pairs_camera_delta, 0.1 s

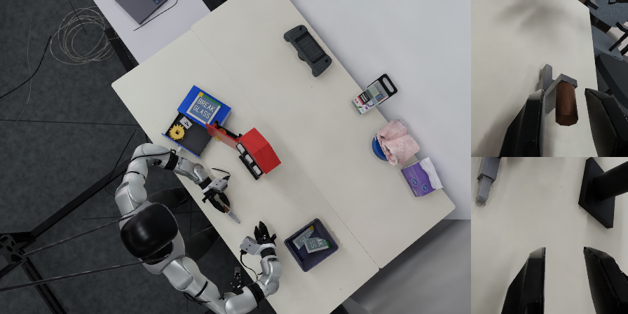R 83 244 1390, -23 -69 69, 45 -70 -56, 24. L -38 185 1446, 61 78 10, -59 54 -60, 27. Camera 1504, 0 -15 -99

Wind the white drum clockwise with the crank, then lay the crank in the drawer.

R: position x=+0 y=+0 z=+0 rotation rx=-0.1 ry=+0.0 rz=-0.1 grip=+1 | L: position x=-2 y=+2 z=+2 rotation rx=+0.4 ry=+0.0 rz=+0.6 grip=+1
